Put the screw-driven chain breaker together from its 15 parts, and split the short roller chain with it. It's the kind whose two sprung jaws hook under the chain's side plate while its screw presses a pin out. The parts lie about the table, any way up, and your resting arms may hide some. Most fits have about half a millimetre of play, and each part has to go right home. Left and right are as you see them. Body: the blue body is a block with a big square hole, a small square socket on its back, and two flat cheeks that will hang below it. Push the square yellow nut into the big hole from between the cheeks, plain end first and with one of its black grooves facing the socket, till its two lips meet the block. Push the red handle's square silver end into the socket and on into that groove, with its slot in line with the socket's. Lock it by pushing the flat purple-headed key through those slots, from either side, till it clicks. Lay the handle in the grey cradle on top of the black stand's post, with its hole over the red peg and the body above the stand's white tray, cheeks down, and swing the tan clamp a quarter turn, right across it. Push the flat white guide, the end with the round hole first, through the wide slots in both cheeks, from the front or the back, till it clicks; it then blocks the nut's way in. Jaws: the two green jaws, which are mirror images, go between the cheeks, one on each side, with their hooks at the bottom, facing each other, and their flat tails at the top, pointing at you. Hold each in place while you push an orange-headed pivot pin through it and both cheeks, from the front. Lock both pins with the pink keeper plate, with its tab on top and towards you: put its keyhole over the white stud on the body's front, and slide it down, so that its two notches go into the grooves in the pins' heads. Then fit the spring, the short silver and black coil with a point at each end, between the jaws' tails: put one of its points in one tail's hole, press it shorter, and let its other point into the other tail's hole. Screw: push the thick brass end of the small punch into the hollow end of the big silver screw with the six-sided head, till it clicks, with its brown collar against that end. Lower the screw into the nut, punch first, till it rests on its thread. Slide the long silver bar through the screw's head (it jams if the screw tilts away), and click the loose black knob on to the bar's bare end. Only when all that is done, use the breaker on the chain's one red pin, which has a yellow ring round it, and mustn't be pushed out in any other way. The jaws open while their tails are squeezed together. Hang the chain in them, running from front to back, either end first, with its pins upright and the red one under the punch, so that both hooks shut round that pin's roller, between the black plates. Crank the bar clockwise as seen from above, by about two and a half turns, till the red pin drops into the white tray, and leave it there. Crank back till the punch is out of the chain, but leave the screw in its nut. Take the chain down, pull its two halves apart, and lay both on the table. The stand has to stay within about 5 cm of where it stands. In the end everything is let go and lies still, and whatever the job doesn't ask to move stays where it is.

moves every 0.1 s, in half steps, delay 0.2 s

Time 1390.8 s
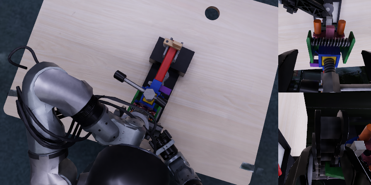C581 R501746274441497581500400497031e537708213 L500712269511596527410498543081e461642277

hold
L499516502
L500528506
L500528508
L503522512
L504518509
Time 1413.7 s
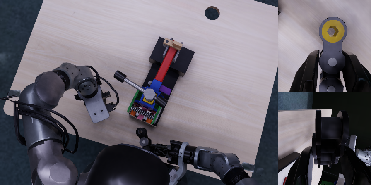C581 R505744252410540518459409498031e561691217 L469763280513594468408499460026e447682276

R568508534510504456490 L499512511
R570508534511506454490 L502510508
R566508531513506455490 L500508506
R564506531513508455490 L501508504
R558504533515508455490 L499506504
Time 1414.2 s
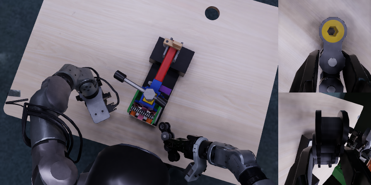C581 R520747256428566522431427496031e567684216 L469768281514594468408500460026e450688274

R555504531515508453490 L500504506
R554504534517508452490 L500502506
R553506532517510452490 L501500504
R550504533517510454490
R550502533517512454490
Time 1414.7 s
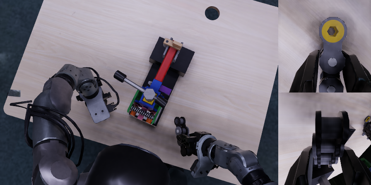C581 R530750260455584531411454494031e568682215 L469769281514594468408500460026e452690273

R544502534517512454490 L499500504
R539502533517512454490 L499500504
R536502534517512454490 L499500504
R531504531518510456490
R522502523513506472490
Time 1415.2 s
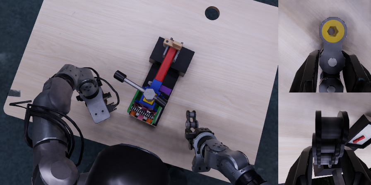C581 R538752265486590541401485499031e567684215 L469769281514594468409500460026e451689273

R518504516508504483490
R519508512506504490490
R517510510504504491490
R515510511504502493490
R515508511504502493490e500496515
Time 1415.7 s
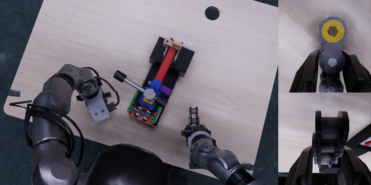C581 R539754267499589546400499501031e565687217 L469769281514594469409500459026e451689273

R515508511504502493490e501494514
R512510507503502495490
R514506507503502495490
R513500511503502497490
R513496509
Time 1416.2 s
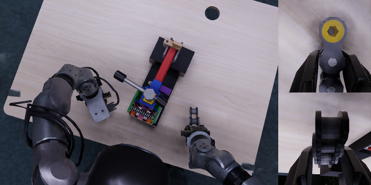C581 R539757267502588547400501501031e564688218 L469769281514594469409500459026e451689273

R513496511505502497490
R511494512505502495490
R511494512503502495490
R511496510
R511496510
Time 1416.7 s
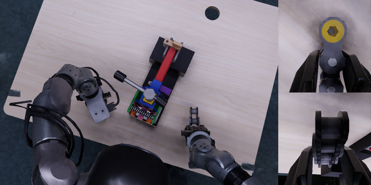C581 R540757267502588547400501502031e564688218 L469769281514594469409500459026e451689273

R511494512
R511494512
R511494512
R511494512
R511494512
R511496510
R508496508
R505496505
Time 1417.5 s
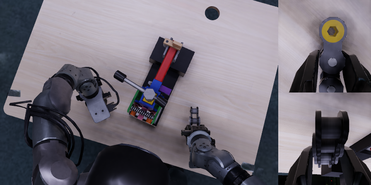C581 R540757268503588547400502502031e564688218 L469769281514594469409500459026e451689273

R505498505
R503498503
R503498503
R503498503
R503498503
R503498503
R503498503
R503498503
R503498503
R503498503
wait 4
R498512499 L500500500500500500516
R495526497499500502490 L502500500500500500516
R495536497501502504490 L501500498500500500514
R498544492 L501500496
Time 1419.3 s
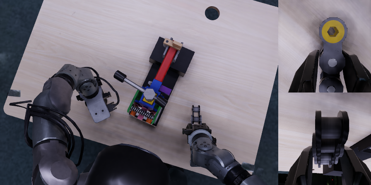C581 R541757269504588548400503503031e564688219 L469769282514594469409500459033e451689273

R499538494e489510513 L501500496
R501534496499500502490e492506517
R499528490 L494488501
R495524489 L495478503
R496516493 L491460506
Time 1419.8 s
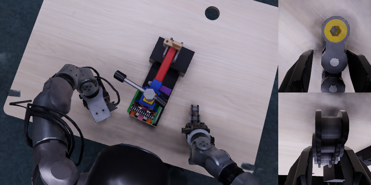C581 R541764270503587549400501503031e561691221 L469769282514594470409501458041e451688274

R494514491 L489448507
R496512491 L480436503
R496510491e500494515 L478438495
R496508491e502492516 L477446491
R497508488 L485464489
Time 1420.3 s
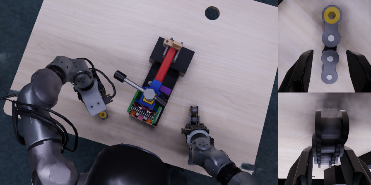C581 R541766270502587549400501504031e560692221 L466758286514595472409501458041e446679276

R499510486 L485472489
R500506492 L485474489
R500504494 L485476491
R499504494 L487480491
R499504494 L490484492
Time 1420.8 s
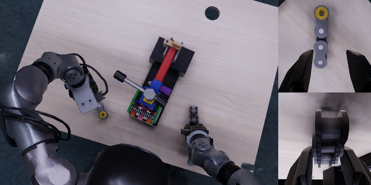C581 R541767269502587549400500503031e560691223 L462750286515595471410501457041e440672276

R499504494 L492486492
R499504494e501494512 L492490494
R499504494e501492514 L492490494
R498506490 L492490494
R501506487 L492488494
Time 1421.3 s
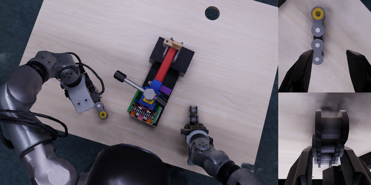C581 R540767270501587549400500503031e560691224 L460747286515594470410501457041e438670275

R500504494 L496492493
R499504494 L497496495
R497504495 L499498494
R499504494 L499498494
R497504495 L499500494
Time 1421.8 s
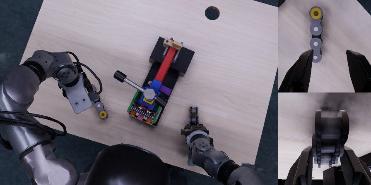C581 R541767269502587549400500504031e560690225 L459745286515594470409501458041e437668275

R497504497 L499500496
R499504494 L499500496
R499504494 L499498496
R497502495 L499500494
R499504494 L499500496
R499504494 L499500496
R499504494 L499498496
R497502495 L500500494
R499502494 L500500494
R497502497 L500500494
R497502497 L499500494
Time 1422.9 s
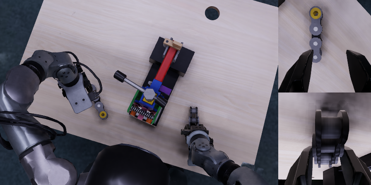C581 R541767269502587548400500503031e560690225 L459745286515594470409501458041e437668275

R497502497 L499500496
R497502497 L499500496
R497502497 L499500496
L499500496
L499500496
L500500494
L500500494
L500500494
L499500496
R500500498500500502516
R498500499500500502516
R500500500500500500514 L499500496
hold
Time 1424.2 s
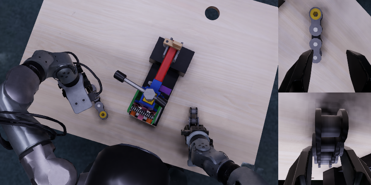C581 R540767269502588548400500503038e560690225 L459745286515594470409501458041e437668275

hold
hold
hold
R500488494
R501476489
R497458480
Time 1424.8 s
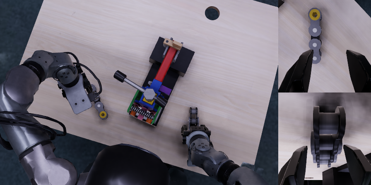C581 R540767268502588548400500503046e561689225 L459745285515594469409501458041e437669275

R496448474
R503426470
R513412472
R525410475
R526416481
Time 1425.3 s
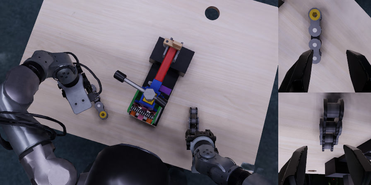C581 R543756264503588548400502504046e566682221 L459745285515594469409501458041e437669275

R510448491
R499476496
R490496501
R499496502
R501496504
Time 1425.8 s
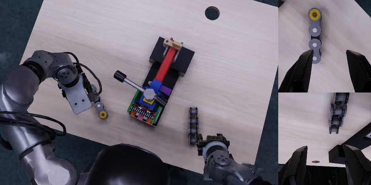C581 R547744260502588548400500503046e572670216 L459745285515594469409501458041e437669275

R501496504
R501496504
R500498502
hold
R500496502
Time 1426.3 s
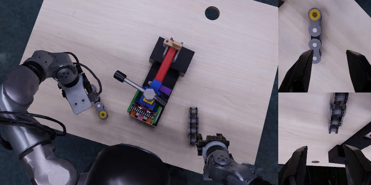C581 R547744260502588548400500503046e572670216 L459745285515594469409501458041e437669275

R500496502
hold
R502498501
R503498503
hold
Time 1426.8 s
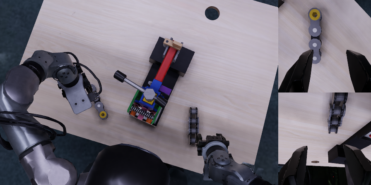C581 R547744260502588548400500503046e572670216 L459745285515594469409501458041e437669275

hold
hold
hold
hold
hold
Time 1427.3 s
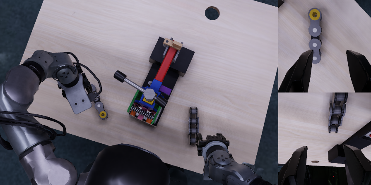C581 R547744261502588548400500503046e572670216 L459745285515594469409501458041e437669275

done
